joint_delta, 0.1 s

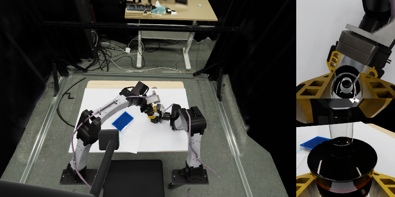R joints 10 128 45 67 -65 -12, 379 -87 61, 24 97 -10, 97 -24 -3, 53. L joints -40 126 111 -42 23 30, 381 -94 142, 14 -62 -78, -97 -23 1, 31. Camera -125 -44 989, 56 -3 -83, 0 -100 3

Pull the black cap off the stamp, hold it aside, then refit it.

R498482498484499497459 L501499494505501501469
